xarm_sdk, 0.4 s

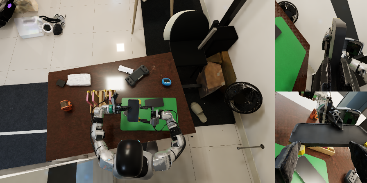R 272 -41 201, 8 100 -4, 86 -5 51, 74. L 310 32 211, 4 -99 10, -52 7 85, 10. Camera 73 -29 1151, 35 1 -94, 0 -100 -1
right.set_servo_cartesian([272.0, -40.7, 200.9, 94.9, -59.0, 170.9])
right.set_gripper_position(808)
left.set_servo_cartesian([310.3, 31.5, 211.0, 83.4, -31.1, 5.5])
left.set_gripper_position(112)

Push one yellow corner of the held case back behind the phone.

right.set_servo_cartesian([263.6, -40.6, 212.3, 96.6, -59.1, 169.6])
right.set_gripper_position(821)
left.set_servo_cartesian([309.6, 31.5, 212.0, 82.9, -31.1, 5.5])
left.set_gripper_position(0)
